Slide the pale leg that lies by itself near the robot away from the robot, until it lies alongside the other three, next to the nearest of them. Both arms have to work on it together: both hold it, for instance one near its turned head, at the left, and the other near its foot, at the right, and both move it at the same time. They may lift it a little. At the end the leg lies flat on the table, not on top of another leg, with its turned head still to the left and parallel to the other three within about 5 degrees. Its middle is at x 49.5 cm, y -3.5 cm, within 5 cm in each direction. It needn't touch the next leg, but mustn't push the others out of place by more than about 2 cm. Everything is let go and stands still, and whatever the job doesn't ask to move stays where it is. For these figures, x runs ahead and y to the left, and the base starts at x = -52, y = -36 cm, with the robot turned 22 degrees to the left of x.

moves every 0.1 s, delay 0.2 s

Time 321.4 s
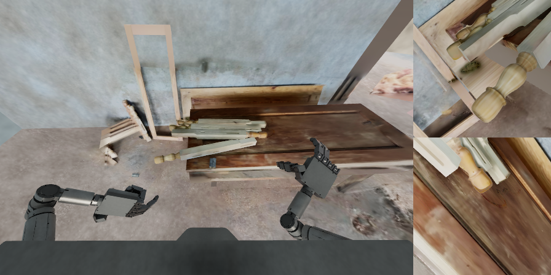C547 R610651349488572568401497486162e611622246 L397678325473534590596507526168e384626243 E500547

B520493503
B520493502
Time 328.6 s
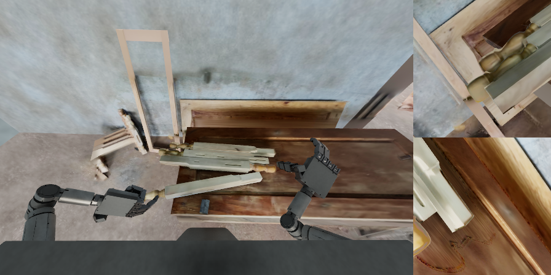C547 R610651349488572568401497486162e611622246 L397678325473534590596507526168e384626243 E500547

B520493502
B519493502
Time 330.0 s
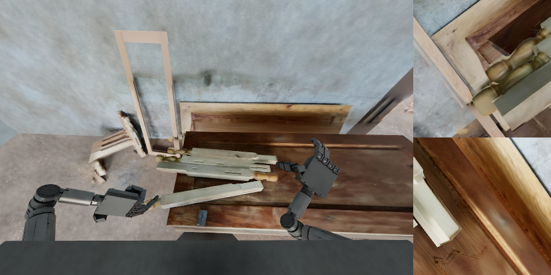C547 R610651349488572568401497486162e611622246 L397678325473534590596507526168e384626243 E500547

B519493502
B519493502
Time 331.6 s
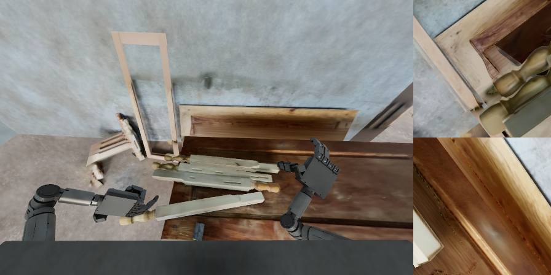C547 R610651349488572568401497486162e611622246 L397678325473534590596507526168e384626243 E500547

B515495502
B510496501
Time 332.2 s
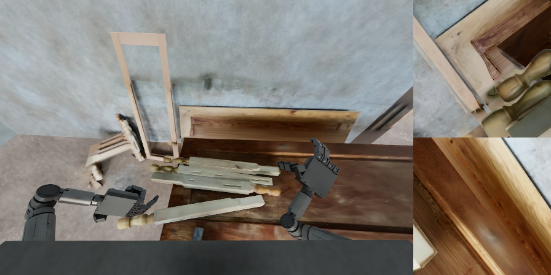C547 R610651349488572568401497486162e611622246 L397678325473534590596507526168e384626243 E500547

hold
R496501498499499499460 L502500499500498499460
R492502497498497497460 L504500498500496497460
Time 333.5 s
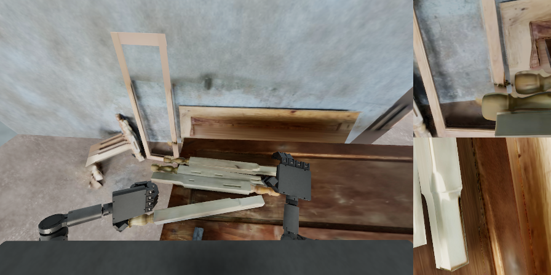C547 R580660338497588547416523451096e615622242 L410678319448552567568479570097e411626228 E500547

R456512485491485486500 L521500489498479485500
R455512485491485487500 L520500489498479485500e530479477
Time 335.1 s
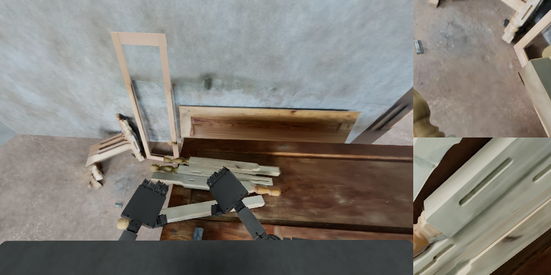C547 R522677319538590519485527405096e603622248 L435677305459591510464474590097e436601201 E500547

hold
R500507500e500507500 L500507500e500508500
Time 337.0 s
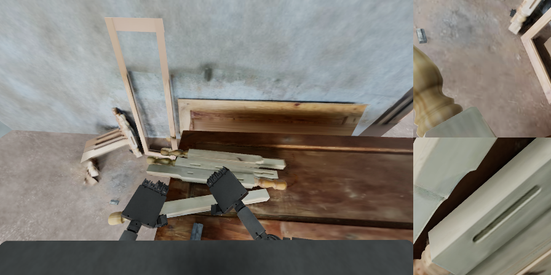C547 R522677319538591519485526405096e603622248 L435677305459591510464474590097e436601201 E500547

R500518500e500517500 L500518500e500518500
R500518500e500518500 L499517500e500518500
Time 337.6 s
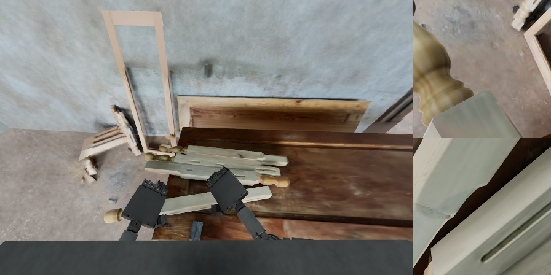C547 R522677319538590519485527405096e603622248 L435677305459591510464474590097e436601201 E500547

R500503500e500503501 L500503500e501503500
R500503500e500504501 L500502500e501503499
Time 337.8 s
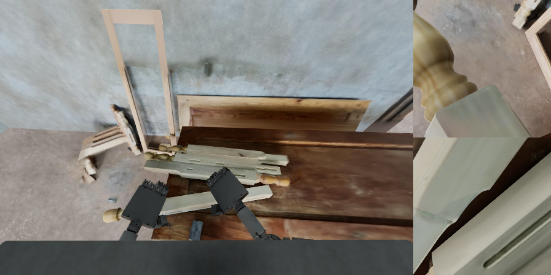C547 R523677319538590519485527405096e603622248 L435678305459591510464474590097e436601201 E500547

R500503501e501505500 L500502500e501504499
R500503500e501506500 L500503500e501504499
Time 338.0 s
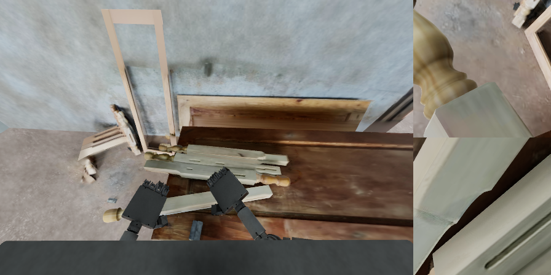C547 R523678319538590519485526405096e602622248 L435678305459591510464474590097e436601201 E500547

R499503500e501505500 L500504499e501504500
R500503500e500504501 L500503500e500503500
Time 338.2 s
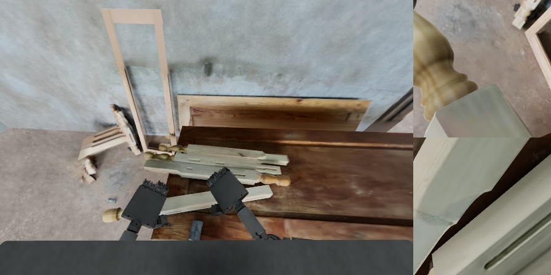C547 R523677319538590519485527405096e602622248 L435678306459591510464474590097e436601201 E500547

R500503500e501505501 L499503500e500504500
R500503500e501506500 L500503500e501504499
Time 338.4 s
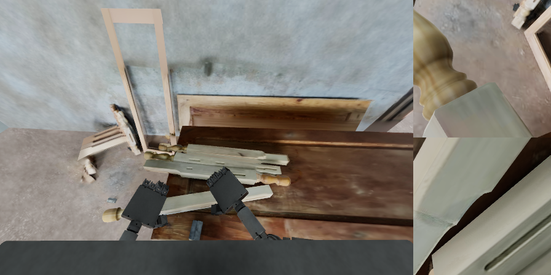C547 R523677319538590519485527405096e602622248 L435678305459591510464474590097e436601201 E500547

R499503500e500504500 L500503500e500504500
R500503500e500503500 L500502500e500503500
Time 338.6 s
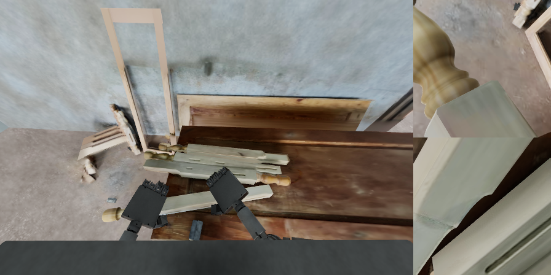C547 R522677319538591519485526405096e602622248 L435678305459591510464474590097e436601201 E500547

R500503500e501504500 L500503500e501504500
R500503500e501505501 L500503500e501504500
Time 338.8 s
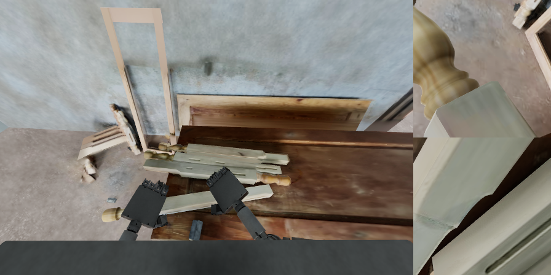C547 R522677319538590519485527405096e602622248 L435678305459591510464474590097e436601201 E500547

R500503500e502506501 L500503500e501504499
R500503499e501505500 L499503500e500504500
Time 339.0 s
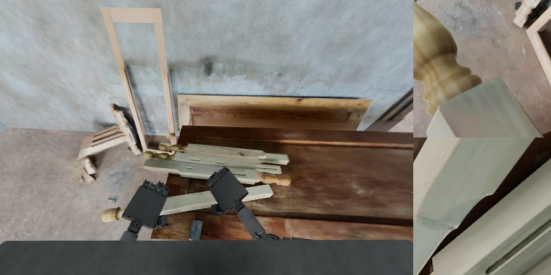C547 R522678319538590519485527405096e602622248 L435678305459591510464474590097e436601201 E500547

Re501502500 Le500502500
Re500502500 Le501501500
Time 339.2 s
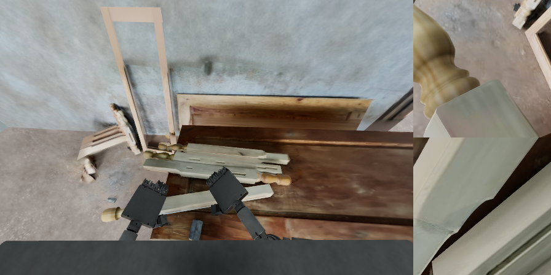C547 R522677319538591519485526405096e602622248 L435678306459591510464474590097e436601201 E500547

Re500502500 Le501501500
Re500502501 Le501501499
Re500502501 Le500502499
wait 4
R500508502 L500507501
R500515504 L500513503500501501500
R500523505 L499521506
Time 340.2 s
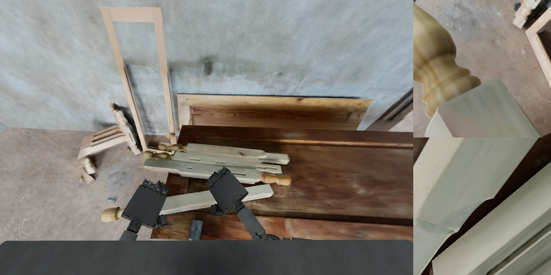C547 R522678319538591519485526405096e602622248 L435678305459591510464474590097e436602201 E500547

R499528506501500500500 L499527508e483521511
R500530506 L499527507e480522511
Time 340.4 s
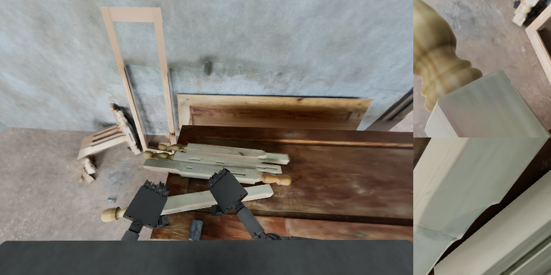C547 R523682319538591518484526405096e601621249 L435682306459591510465474590097e435604203 E500547

R500528505 L501525505
R500520504 L500519503
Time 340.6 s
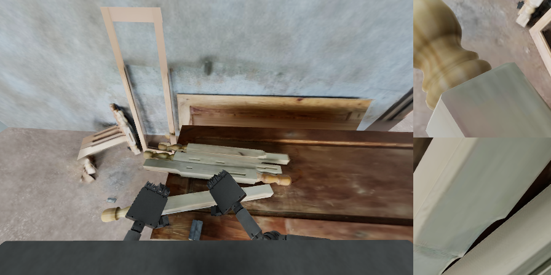C547 R522689320537591519484526405096e597621250 L434688307458590509464474590097e432608206 E500547

R499513502 L499512503
R499507501 L500506502
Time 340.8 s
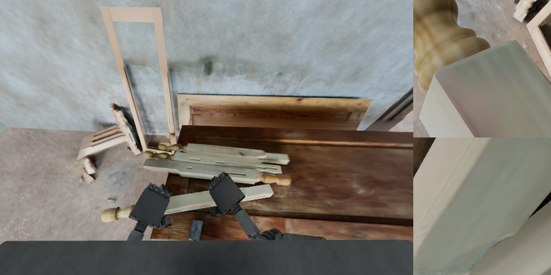C547 R523694321538591519484526405096e593620251 L435692308459591510465474590097e430611208 E500547

hold
hold
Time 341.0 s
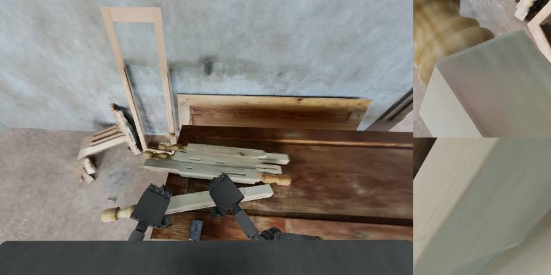C547 R522696322538591519484526405096e591620251 L435695309459591510465474590097e429612210 E500547

hold
hold
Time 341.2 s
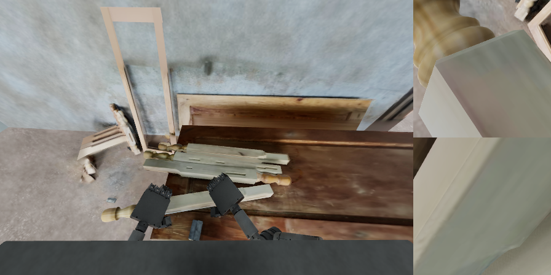C547 R522697322538591519484527405096e590620251 L435695309459590510465474590097e429612210 E500547

R500500500500500500460 L499500500501500500460
R500499500500500500460 L500500500501500500460
R500499500500500500477 L500500500500500500477
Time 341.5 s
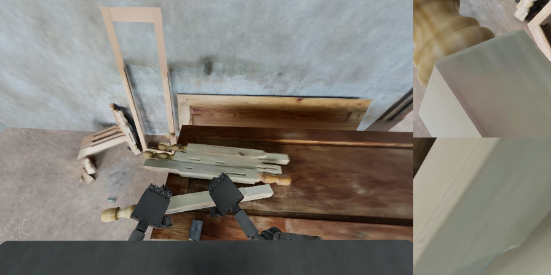C547 R522697322538591519484527405082e591620251 L435695309459591511465474590084e429612210 E500547

R499500500500500500486 L499499500500500500485
R499500500500500500491 L500500499500500500490
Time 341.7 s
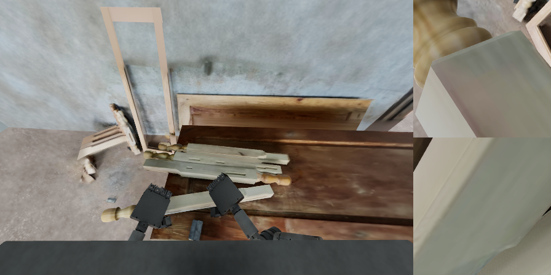C547 R522696322538591519484527405059e591620251 L435695309459591511465473590061e429612210 E500547

R500500500500500500495 L500500499500500500494
L500500500500500500495
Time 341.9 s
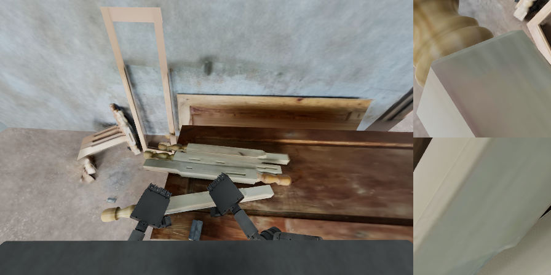C547 R522696322538591519484526405053e591620251 L435695309459591511465474590055e429612210 E500547

L500500500500500500495
R502498501500501500505 L501498503500501500505
R504496502 L502496507
R507496504500503500500 L505496514500503500500
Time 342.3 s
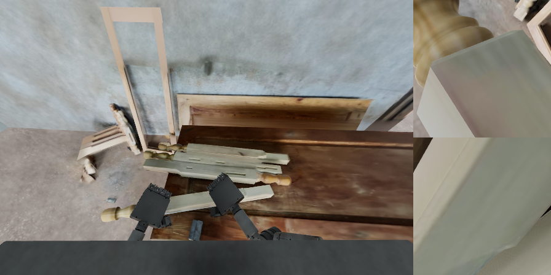C547 R522696322538591519484526405053e591620251 L435695309459591510465474590054e429612210 E500547

R510498506500505500500 L508497520500505500500
R512499507500507500500 L510498526501506500500
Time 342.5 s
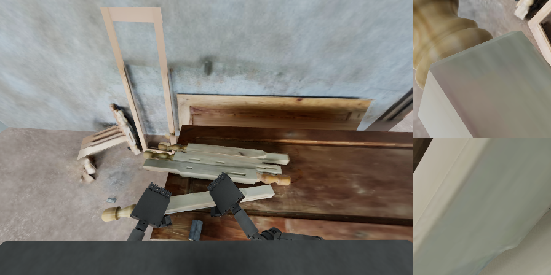C547 R523695322538591518483526405053e592620251 L436695310459591510466475591054e429613211 E500547

R513500508500507500500 L512499529501507500500e486513518
R513500508500507501500 L513499532500507500500e485514521
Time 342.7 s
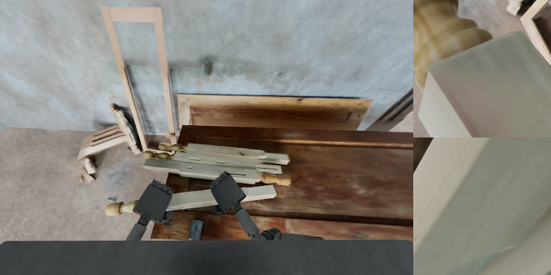C547 R525695323539591517479526406052e592620251 L438694315460591512470475592054e427614213 E500547

R514500508500507501500 L514499533500508500500
R513500508500507500500 L513498532501508500500
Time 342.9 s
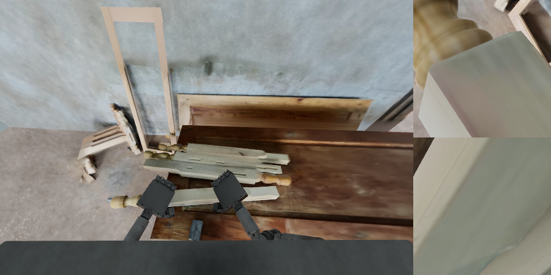C547 R529695325539591514474526407052e592620250 L440694321460591514475475593054e425617218 E500547

R513501508500507500500 L513498531501507500500
R511501508500506500500 L512501528500506500500
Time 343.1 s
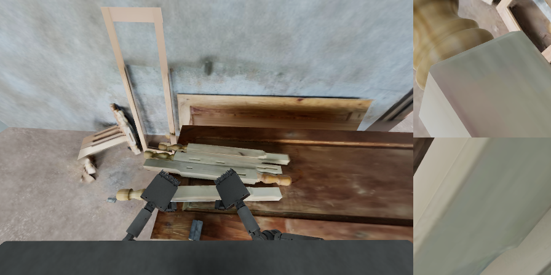C547 R532695327540591512469526409052e591620250 L443694328462591516480475595054e422619223 E500547

R509502507500505500500 L511502525500505500500
R506502504500504500500 L507502516500504500500
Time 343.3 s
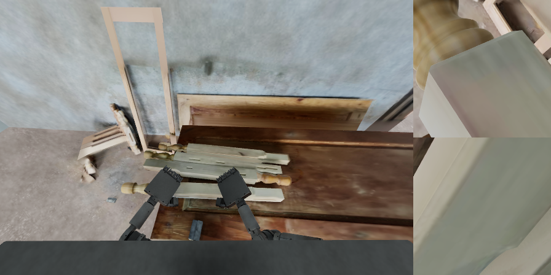C547 R534695329540591510464526410052e590620250 L446694334462591518484475595054e420621229 E500547

R503501503 L505501511
L502500506
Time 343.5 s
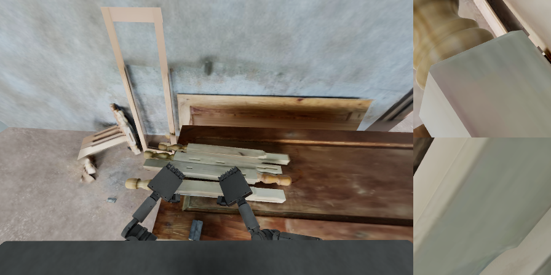C547 R536696330541591509461526412052e589620250 L448695338463591519488475596054e419621234 E500547

hold
hold
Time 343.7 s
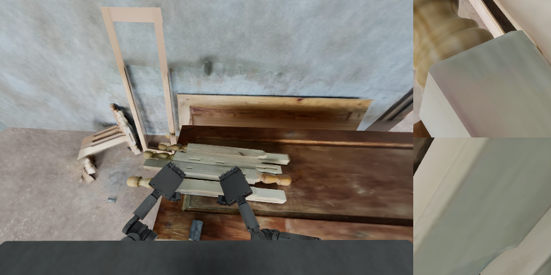C547 R537696330541591508460526412052e588620250 L449695340463591520489475596054e419621237 E500547

hold
R500500499500501500527 L500500499500500500526
